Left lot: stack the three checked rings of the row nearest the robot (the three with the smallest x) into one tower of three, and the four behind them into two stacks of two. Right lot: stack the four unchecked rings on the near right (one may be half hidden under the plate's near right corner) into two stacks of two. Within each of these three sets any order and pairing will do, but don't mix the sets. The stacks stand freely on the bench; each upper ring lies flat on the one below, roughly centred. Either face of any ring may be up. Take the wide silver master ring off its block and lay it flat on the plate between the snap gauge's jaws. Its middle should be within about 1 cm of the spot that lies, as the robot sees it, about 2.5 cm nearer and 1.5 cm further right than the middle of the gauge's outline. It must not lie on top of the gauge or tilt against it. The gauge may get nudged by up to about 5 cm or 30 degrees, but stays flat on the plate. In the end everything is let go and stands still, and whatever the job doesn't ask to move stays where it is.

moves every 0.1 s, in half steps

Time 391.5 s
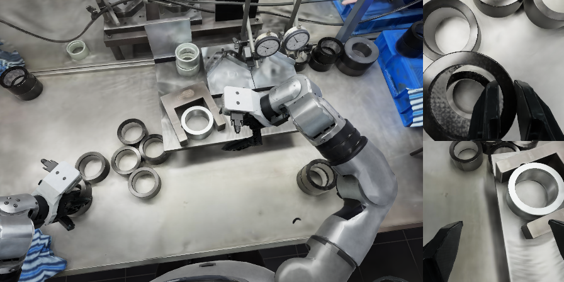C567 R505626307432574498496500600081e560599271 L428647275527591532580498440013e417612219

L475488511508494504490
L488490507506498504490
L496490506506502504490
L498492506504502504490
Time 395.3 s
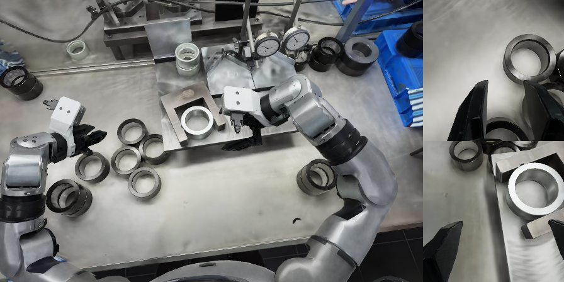C567 R505626307432574498496500600081e560599271 L434643315530577557590496457031e424615248

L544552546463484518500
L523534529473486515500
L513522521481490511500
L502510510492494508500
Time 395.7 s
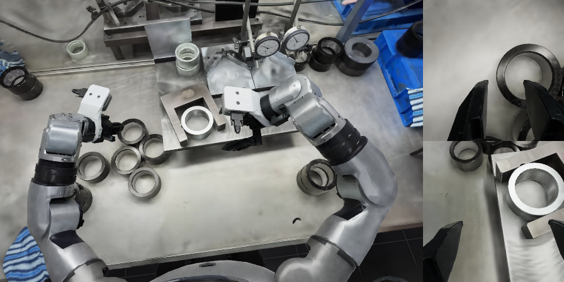C567 R505626307432574498496500600081e560599271 L439649321521586546593497465031e432614260

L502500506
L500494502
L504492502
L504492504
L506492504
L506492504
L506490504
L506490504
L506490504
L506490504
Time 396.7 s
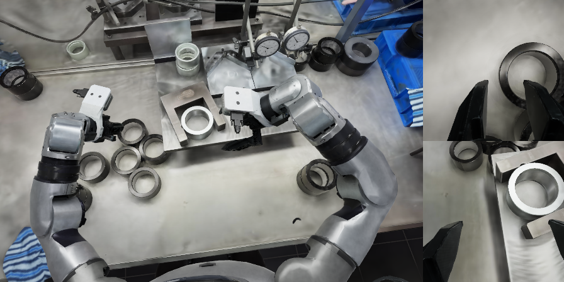C567 R505626307432574498496500600081e560599271 L438650321519587545594497466031e433613261

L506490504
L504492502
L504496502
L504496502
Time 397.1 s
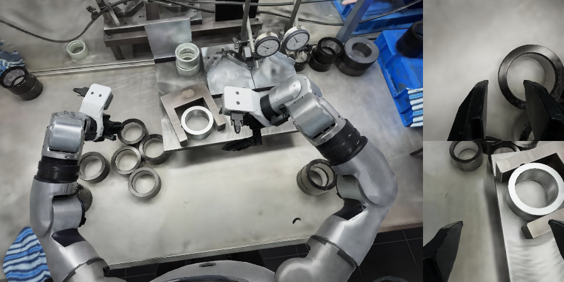C567 R505626307432574498496500600081e560599271 L439649321519587546594498465031e433613261

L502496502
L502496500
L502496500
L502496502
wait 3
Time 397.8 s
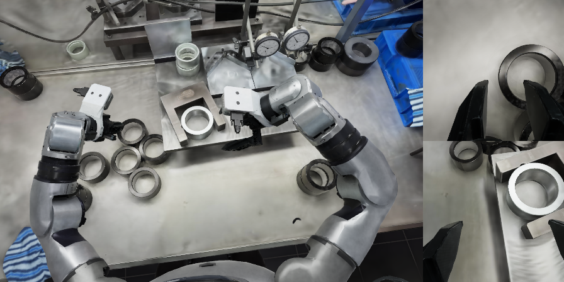C567 R505626307432574498496500600081e560599271 L439649321519587546594498465031e433614261

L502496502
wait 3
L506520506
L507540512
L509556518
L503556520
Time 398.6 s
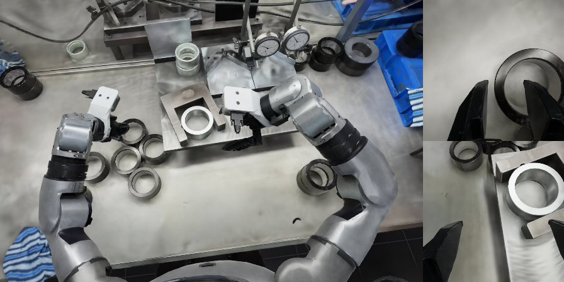C567 R505626307432574498496500600081e560599271 L441655324520587546593498464031e435616262

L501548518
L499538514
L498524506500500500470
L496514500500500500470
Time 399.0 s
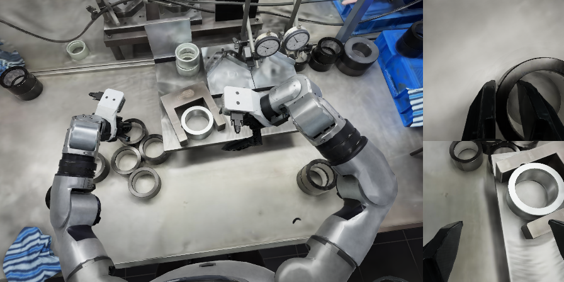C567 R505626307432574498496500600081e560599271 L441660326520586547593498464016e437618264

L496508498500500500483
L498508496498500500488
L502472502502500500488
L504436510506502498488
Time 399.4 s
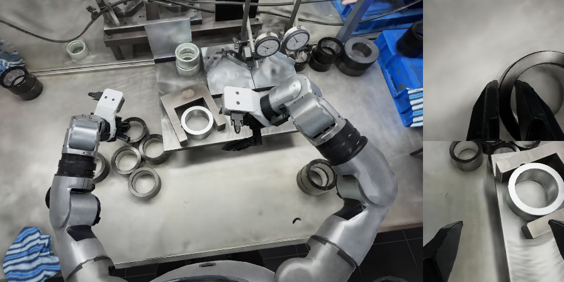C567 R505626307432574498496500600081e560599271 L441659326519587546594498465014e437617264

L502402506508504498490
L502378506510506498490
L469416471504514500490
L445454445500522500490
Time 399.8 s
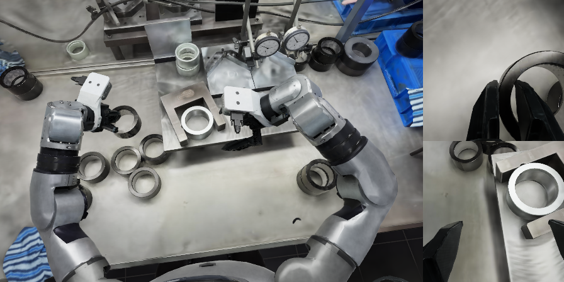C567 R505626307432574498496500600081e560599271 L437643324521585548592499462014e434609262

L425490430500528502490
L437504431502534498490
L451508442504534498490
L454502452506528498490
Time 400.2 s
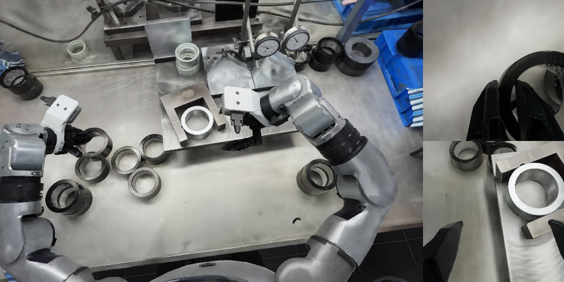C567 R505626307432574498496500600081e560599271 L423646311526587543586500449014e424609251

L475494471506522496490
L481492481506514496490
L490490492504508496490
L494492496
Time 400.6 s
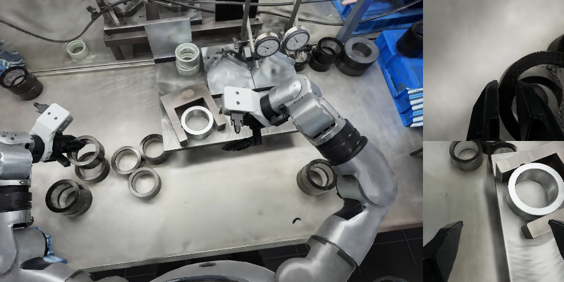C567 R505626307432574498496500600081e560599271 L420646308530586541581500441014e422609247

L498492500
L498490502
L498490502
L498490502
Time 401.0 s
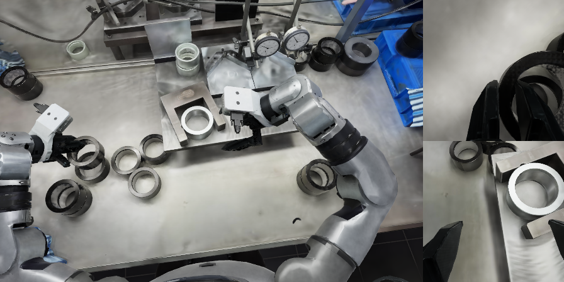C567 R505626307432574498496500600081e560599271 L420646307531586541581499441014e422609247

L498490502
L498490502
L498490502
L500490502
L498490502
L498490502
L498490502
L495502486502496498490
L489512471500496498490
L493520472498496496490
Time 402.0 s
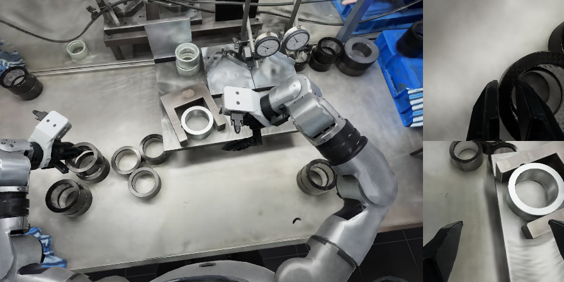C567 R505626307432574498496500600081e560599271 L418650304529588539582499442014e421610244

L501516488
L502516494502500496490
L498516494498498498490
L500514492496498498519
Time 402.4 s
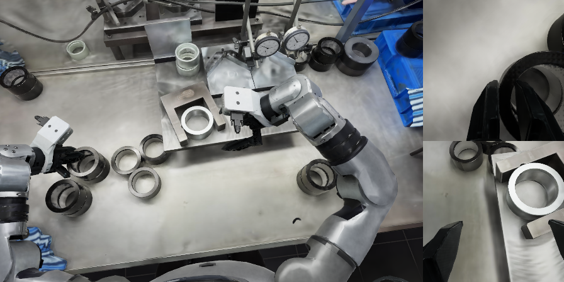C567 R505626307432574498496500600081e560599271 L418652303530587539581498442015e420611243

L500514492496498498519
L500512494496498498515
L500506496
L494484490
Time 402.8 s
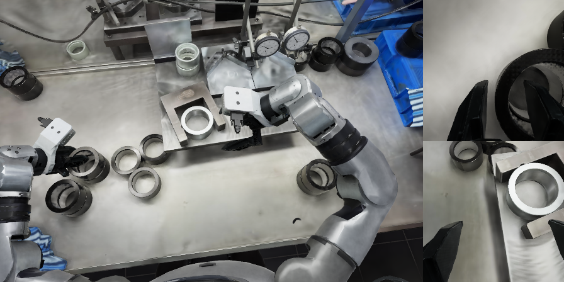C567 R505626307432574498496500600081e560599271 L419653302530588538581497442031e420610243

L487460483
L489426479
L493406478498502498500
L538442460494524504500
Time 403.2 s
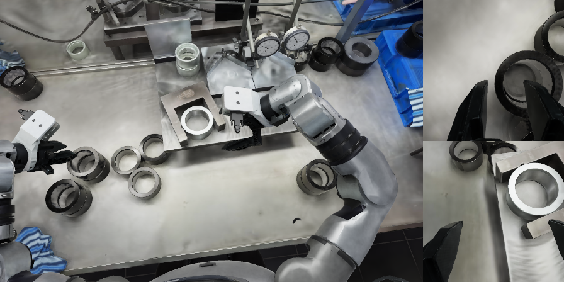C567 R505626307432574498496500600081e560599271 L418640300531587538580498440031e420605241

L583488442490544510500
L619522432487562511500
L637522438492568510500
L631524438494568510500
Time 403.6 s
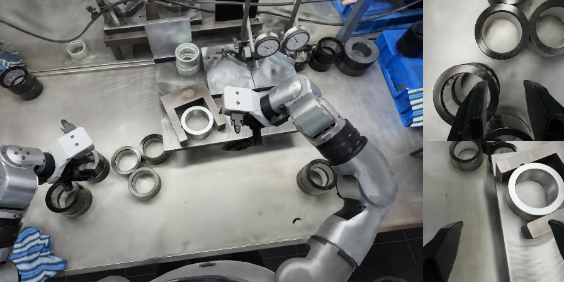C567 R505626307432574498496500600081e560599271 L436642289534592521554499416031e419603236

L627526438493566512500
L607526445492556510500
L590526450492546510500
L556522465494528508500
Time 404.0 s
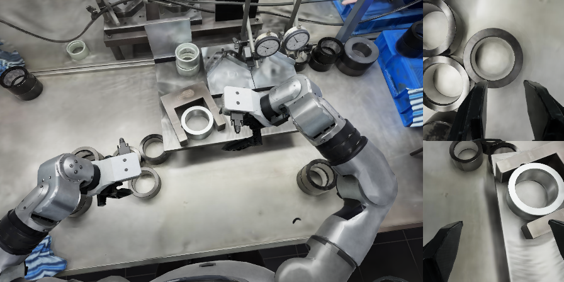C567 R505626307432574498496500600081e560599271 L455645280534594506522498402031e419604239

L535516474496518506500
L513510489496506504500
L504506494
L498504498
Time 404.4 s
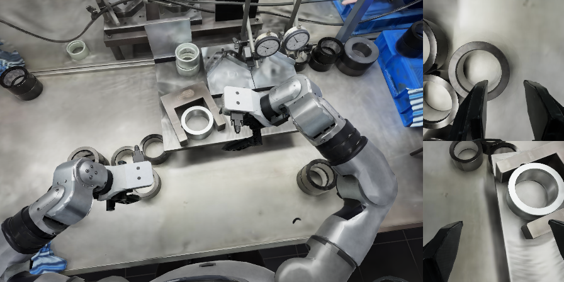C567 R505626307432574498496500600081e560599271 L459646278531595503516498401031e420605241

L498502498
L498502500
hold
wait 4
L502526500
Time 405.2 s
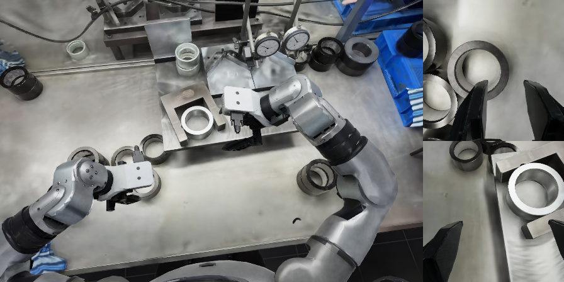C567 R505626307432574498496500600081e560599271 L458647277531595502516497401031e420606241

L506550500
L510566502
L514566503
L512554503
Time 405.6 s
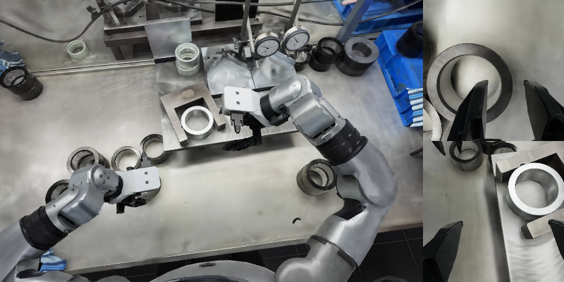C567 R505626307432574498496500600081e560599271 L460658277532595502517496402031e420611242

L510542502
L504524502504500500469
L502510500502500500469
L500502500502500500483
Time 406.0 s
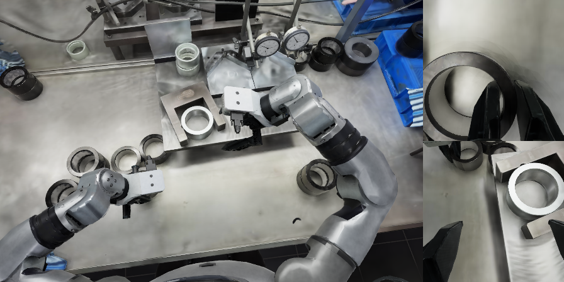C567 R505626307432574498496500600081e560599271 L462661278532595503517497401013e421613243

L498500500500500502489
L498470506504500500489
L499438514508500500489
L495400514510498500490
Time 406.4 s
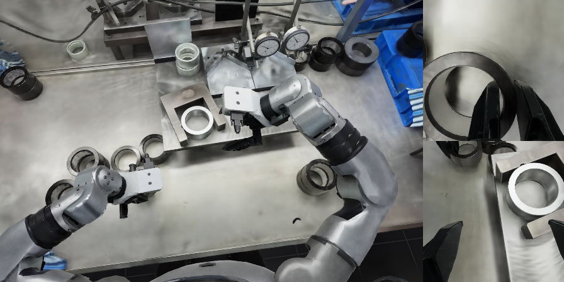C567 R505626307432574498496500600081e560599271 L461656278532595503517497402013e420611242

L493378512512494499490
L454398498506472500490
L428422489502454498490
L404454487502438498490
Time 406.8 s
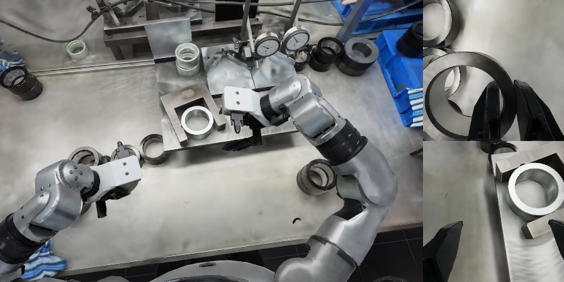C567 R505626307432574498496500600081e560599271 L452641277528595511536500407013e419601236

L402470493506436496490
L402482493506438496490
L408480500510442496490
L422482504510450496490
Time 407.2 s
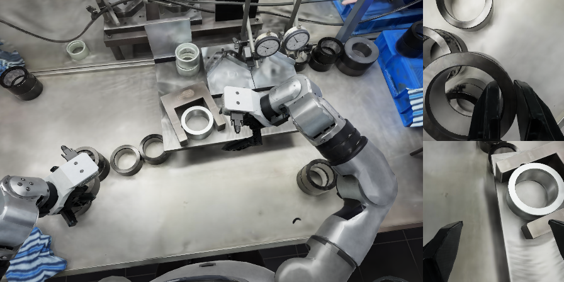C567 R505626307432574498496500600081e560599271 L434639275522595520568500427013e421593223

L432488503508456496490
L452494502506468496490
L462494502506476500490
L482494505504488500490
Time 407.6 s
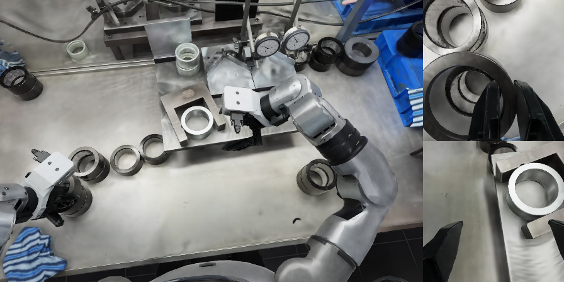C567 R505626307432574498496500600081e560599271 L427639274519595525580500440013e422590220

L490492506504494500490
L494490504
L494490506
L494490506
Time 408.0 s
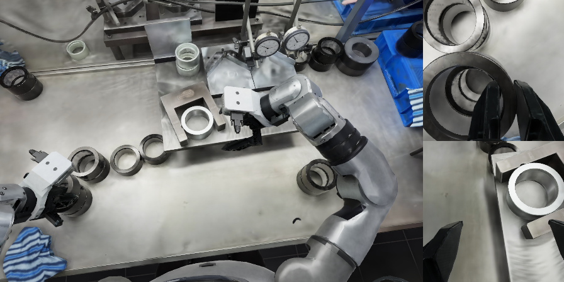C567 R505626307432574498496500600081e560599271 L426639274519595525581499442013e422590220

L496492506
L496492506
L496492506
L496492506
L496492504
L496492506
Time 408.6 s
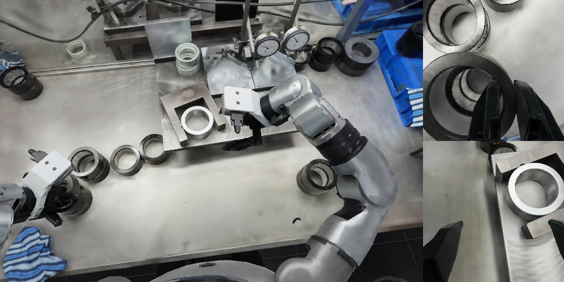C567 R505626307432574498496500600081e560599271 L426639274519595526581500441013e422590220

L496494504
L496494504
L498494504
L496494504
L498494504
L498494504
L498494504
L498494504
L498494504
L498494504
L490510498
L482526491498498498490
